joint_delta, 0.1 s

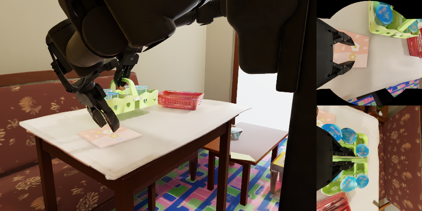R joints -93 -5 104 -79 -151 4 -70, 538 96 138, 47 -1 -88, -3 -100 0, 17. L joints 3 67 -11 -107 2 10 -73, 344 318 35, -2 -46 -89, -100 4 0, 65. Camera -240 762 272, 63 -74 -23, -77 -64 -1

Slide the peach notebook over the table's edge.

R500500500500500500500483 L451457438428453577487528
